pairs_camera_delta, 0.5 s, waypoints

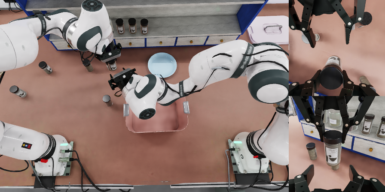R -142 -123 961, -45 -56 70, 86 -48 17, 72. L -174 -190 945, 1 35 94, -92 38 -14, 45. Camera 1045, -1 -35 -94

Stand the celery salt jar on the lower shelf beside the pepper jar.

R: position x=-36 y=-47 z=+27 rotation rx=+0.3 ry=+0.5 rz=+0.2 grip=-1 | L: position x=-4 y=+1 z=-3 rotation rx=+0.3 ry=-0.3 rz=+0.0 grip=-40
